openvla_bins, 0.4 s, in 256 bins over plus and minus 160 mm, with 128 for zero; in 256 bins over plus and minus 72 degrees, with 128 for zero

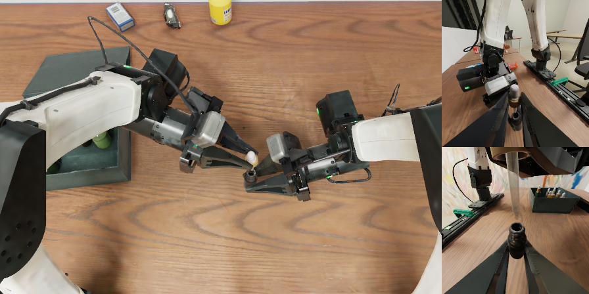R 54 58 662, -94 28 19, -17 -88 45, 22. L 39 16 573, 93 37 -4, -37 88 -31, 18. Camera 711, -5 -44 -90

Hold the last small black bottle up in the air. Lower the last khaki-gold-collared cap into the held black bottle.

128 128 128 128 128 128 28 128 128 128 128 128 128 11
